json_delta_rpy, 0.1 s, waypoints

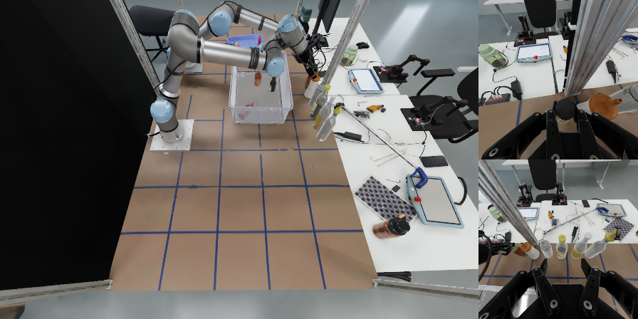R 823 -212 332, 64 0 -77, 1 -100 0, 75. L 944 68 163, 63 -11 -77, -17 -99 0, 33. Camera 436 -1116 995, -1 49 -87, 100 0 -1

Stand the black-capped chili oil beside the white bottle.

{"right": {"position": {"x": 0.5, "y": 0.0, "z": -0.7}, "rotation": {"roll": 0.0, "pitch": 0.1, "yaw": 0.0}}, "left": {"position": {"x": -0.7, "y": 0.7, "z": -2.8}, "rotation": {"roll": 0.0, "pitch": 0.2, "yaw": 0.0}, "grip": 0.00}}
